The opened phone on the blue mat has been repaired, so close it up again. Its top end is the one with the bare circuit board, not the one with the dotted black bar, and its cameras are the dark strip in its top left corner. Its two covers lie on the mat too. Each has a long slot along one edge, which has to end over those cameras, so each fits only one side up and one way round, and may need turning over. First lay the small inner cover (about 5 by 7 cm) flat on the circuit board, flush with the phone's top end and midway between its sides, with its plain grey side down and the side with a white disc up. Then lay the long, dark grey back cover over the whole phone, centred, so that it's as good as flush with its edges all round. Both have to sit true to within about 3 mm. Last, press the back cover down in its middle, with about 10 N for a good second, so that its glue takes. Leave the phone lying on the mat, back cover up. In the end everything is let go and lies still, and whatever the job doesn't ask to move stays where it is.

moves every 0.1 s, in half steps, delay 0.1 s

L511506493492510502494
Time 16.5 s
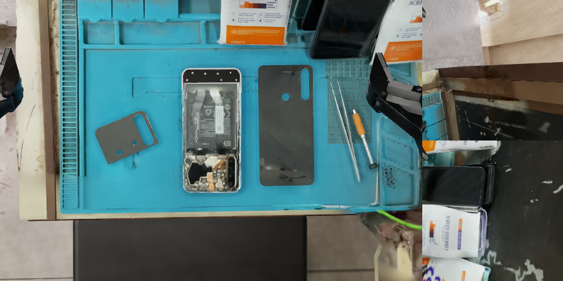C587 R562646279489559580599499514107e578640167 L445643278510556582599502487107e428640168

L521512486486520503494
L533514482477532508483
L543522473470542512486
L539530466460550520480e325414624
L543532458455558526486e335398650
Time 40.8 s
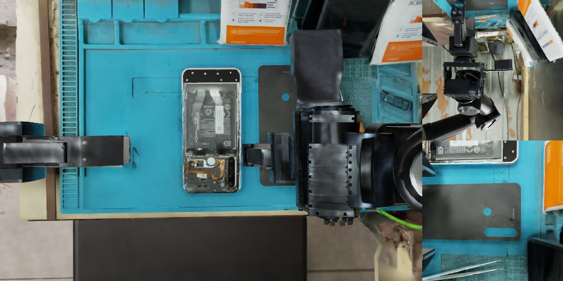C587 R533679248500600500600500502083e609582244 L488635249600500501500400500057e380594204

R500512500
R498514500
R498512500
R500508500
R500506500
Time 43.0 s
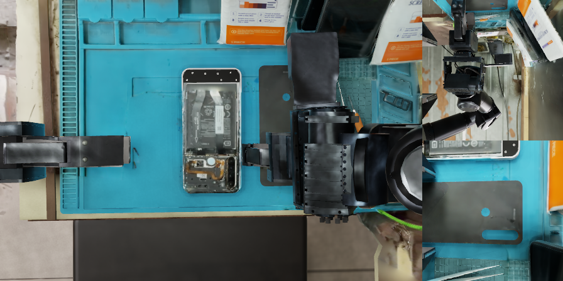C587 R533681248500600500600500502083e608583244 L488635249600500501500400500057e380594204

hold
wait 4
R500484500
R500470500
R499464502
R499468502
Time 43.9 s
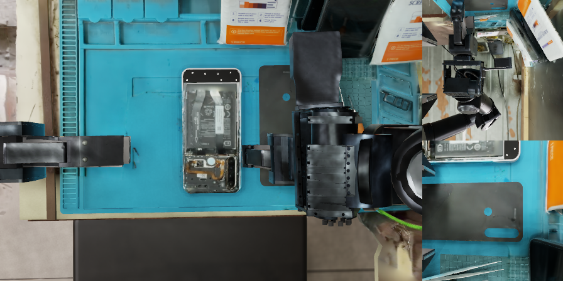C587 R533677247500600500600500502083e609582244 L488635249600500501500400500057e380594204

R499480502
R499492502
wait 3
R500506500
R500512500
R500520500
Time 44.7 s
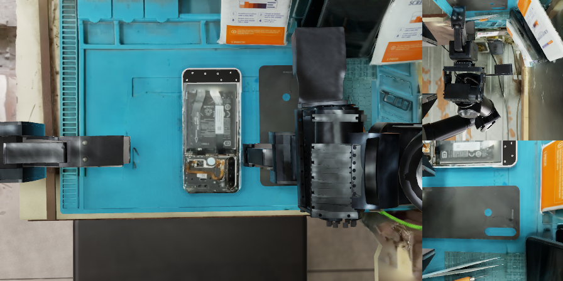C587 R533676248500600500600500502083e609581244 L488635249600500501500400500057e380594204

R501522498
R501520498
R501516498
R500512498
R501512498
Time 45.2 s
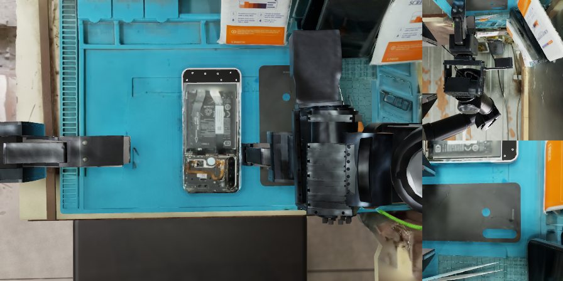C587 R533679248500600500600500502083e609582244 L488635249600500501500400500057e380594204

R500514500
R502510500
R500508498
R500508498
R500506500500500500494
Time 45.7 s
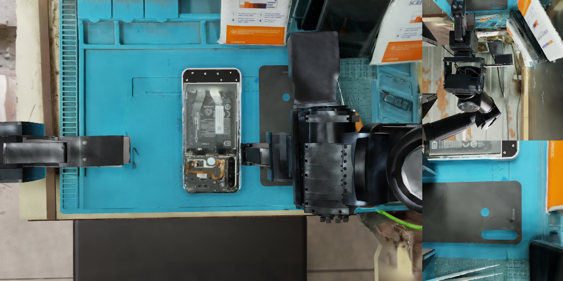C587 R533681248500600500600500502083e608583244 L488635249600500501500400500057e380594204

R502504500500500500494
R502502500500500500488
R501502498500500500488
R500502498500500500488
R500502498500500500488
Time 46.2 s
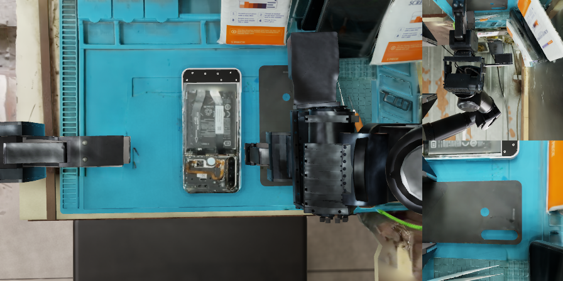C587 R533681248500600500600500502072e608583244 L488635249600500501500400500057e380594204

R500504500498500500490
R500504500498500500494
R500504500500500500494
R500504500500500500494
R500504498500500500504
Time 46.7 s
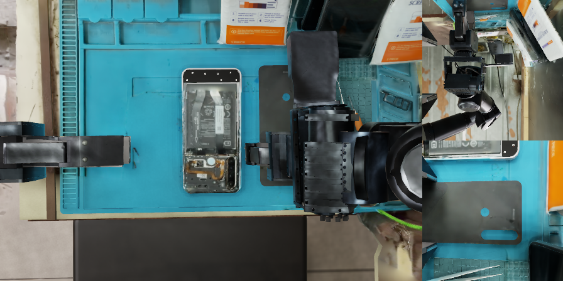C587 R533681248500600500600500502071e608583244 L488635249600500501500400500057e380594203

R501504498
R502504500
R501504498
R501504498
R501504498
R501504498
R498478499 L500500500508500500500
R494450500 L500500500518500500500
R474422504502486516500 L502498500531500499508
R459410508503472530500 L501498498537500499508
R464426511507464537500 L503496497539500501511
R468446512510462541500e539484466 L503496497539500501507
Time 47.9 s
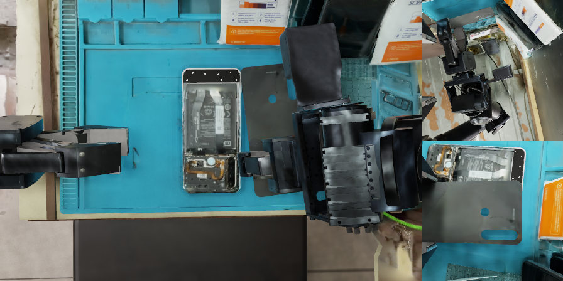C587 R527667247486599499598514516071e612577242 L488636249600501501501403476065e379593202

R475462508512462540500e538498462 L503496497541500498508
R474468511515464542500 L503498497541500498505
R477474506516464541500 L505498497539500499507
R479474505518466541500 L505496497539500499505
R480476503522468540500 L505498497539500499506
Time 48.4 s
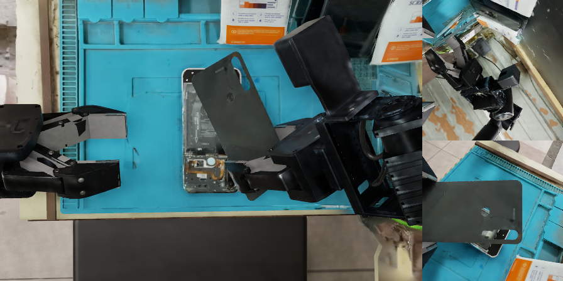C587 R519657248449586499573544553070e621575233 L488636250600500501501419441075e378593200

R478478501525468541500 L505498495539500501500
R477480498525470541500 L507500494539500501505
R477482498527474541500 L507500496539500499500
R478484495529476542500 L507500496537500499500
R480486493531478542500 L508502498537500499500
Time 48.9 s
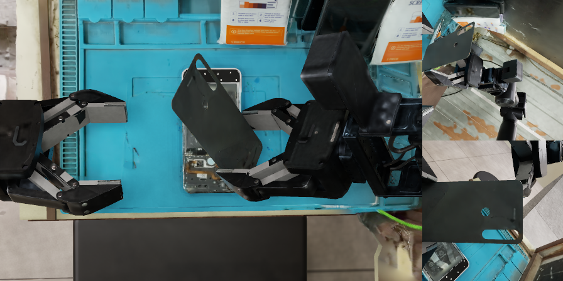C587 R511650249418557499530545584070e626579224 L490635249600500501501450413082e379595198

R480490495531482540500 L510502500539500501500e508524492
R480492495532484539500e499548480 L512502499539500501500e508526492
R480496495535486541500e493556487 L513498501539498499500
R478494493533488543500 L515500500539500499500
R478498493532492539500 L525500500537500499500
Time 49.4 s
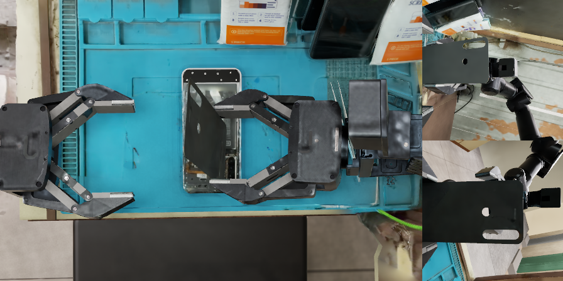C587 R506645250402521499503519598070e626589220 L493635249600501501501485401082e381600197

R478498495531496535500 L533498502534500498500
R478498495523498527500 L537496501518500498500
R481498497515498519500 L536496503
R487498499506498509500 L523496501
R494502501 L510496498
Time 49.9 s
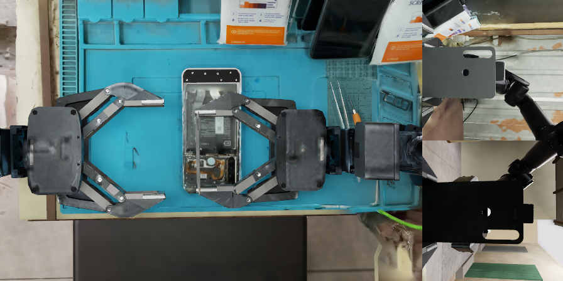C587 R502643249400501498498500600070e620599223 L499636250600501502502500400082e383605199

hold
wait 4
L508498498
L514498499
L518498498
L518498500
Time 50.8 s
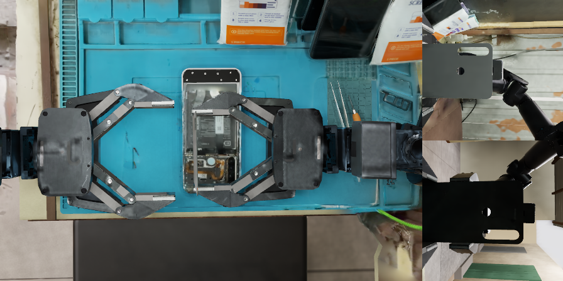C587 R501644249400500498498500600070e620600223 L502635249600500502502500400082e384606200

L516498500
L512498499
L510498500
L510500500
L512500499
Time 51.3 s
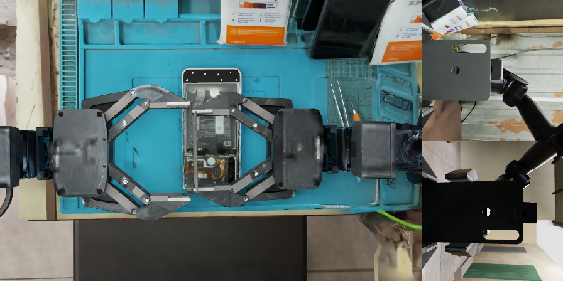C587 R501644249400500498498500600070e620600223 L505635249600500501501500400082e386608200

L508500500
hold
hold
L500500500500500500494
L500500500500500500494
